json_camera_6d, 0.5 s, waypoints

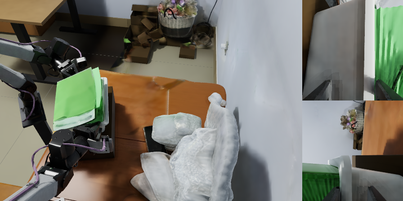R -192 96 846, 39 -50 77, 3 85 53, 23. L -317 -84 1023, 76 60 -27, 9 -50 -86, 37. Camera 877, 0 -68 -74
{"right": {"position": [-0.192, 0.096, 0.846], "rotation": [0.920, 0.182, -0.347, 0.032, 0.848, 0.529], "gripper": 0.023}, "left": {"position": [-0.317, -0.084, 1.023], "rotation": [0.650, -0.626, 0.431, 0.086, -0.503, -0.860], "gripper": 0.037}}

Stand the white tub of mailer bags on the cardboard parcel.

{"right": {"position": [-0.187, 0.112, 0.811], "rotation": [0.919, 0.189, -0.347, 0.035, 0.836, 0.548], "gripper": 0.023}, "left": {"position": [-0.332, -0.124, 1.032], "rotation": [0.570, -0.683, 0.457, 0.063, -0.518, -0.853], "gripper": 0.037}}
